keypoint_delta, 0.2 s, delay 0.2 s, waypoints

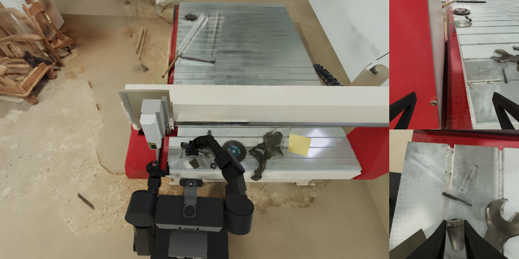R -36 1315 665, -55 83 -7, -8 2 100, 22. L -214 1272 572, 5 35 94, 100 0 -6, 99. Camera 1351, 1 83 55, 100 -1 0

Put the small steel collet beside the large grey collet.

R521471515490498566505497521 L498500499
